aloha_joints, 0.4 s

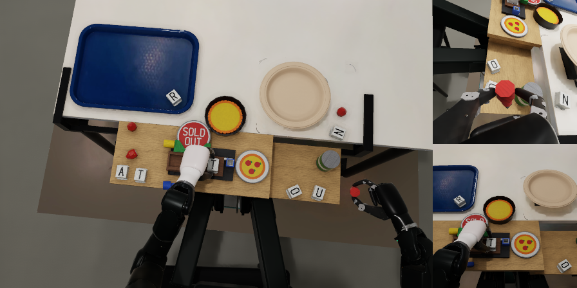R joints 1 -51 -8 -12 -1 0 29, 371 -328 119, 18 71 -68, 96 2 27, 25, tips 0 101 182, 1 141 180, -8 100 123, -30 101 120, -51 110 120. L joints -20 5 -13 -20 78 9 -59, 423 89 40, 7 -49 -87, 100 2 7, 36, tips 12 104 185, 12 155 185, 14 106 127, 37 110 123, 59 116 121. Camera 226 54 1233, 22 2 -98, 9 -100 0
[-0.344, 0.095, -0.227, -0.352, 1.362, 0.165, -1.022, 0.50, 0.012, 0.104, 0.185, 0.012, 0.155, 0.185, 0.014, 0.106, 0.127, 0.037, 0.110, 0.123, 0.059, 0.116, 0.121, 0.018, -0.885, -0.141, -0.202, -0.024, -0.001, 0.511, 0.35, 0.000, 0.101, 0.182, 0.001, 0.141, 0.180, -0.008, 0.100, 0.123, -0.030, 0.101, 0.120, -0.051, 0.110, 0.120]

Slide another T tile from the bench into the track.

[-0.336, 0.096, -0.160, -0.359, 1.355, 0.102, -1.034, 0.29, 0.012, 0.104, 0.185, 0.012, 0.155, 0.185, 0.014, 0.106, 0.127, 0.037, 0.110, 0.123, 0.059, 0.116, 0.121, 0.018, -0.885, -0.141, -0.202, -0.024, -0.001, 0.511, 0.13, 0.000, 0.100, 0.182, 0.001, 0.141, 0.180, -0.008, 0.100, 0.123, -0.030, 0.101, 0.120, -0.051, 0.110, 0.120]
